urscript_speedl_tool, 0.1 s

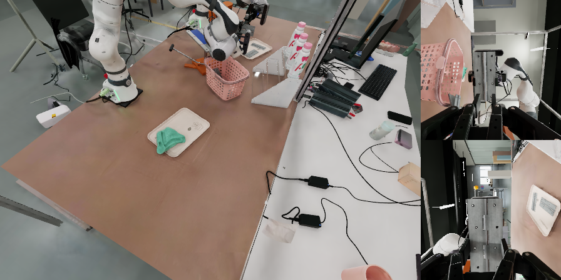R 214 532 1203, 42 3 91, -1 100 -3, 56. L 246 524 1291, -42 0 -91, 0 -100 0, 23. Camera 858, 4 81 58, 100 -5 0

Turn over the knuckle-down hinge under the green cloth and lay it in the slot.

speedl(in_tool([0.000, -0.015, 0.046, 0.06, -0.02, 0.00]), a=5) # right
rq_move(209) # right
speedl(in_tool([0.000, 0.000, 0.000, 0.00, 0.00, 0.00]), a=5) # left
rq_move(191) # left
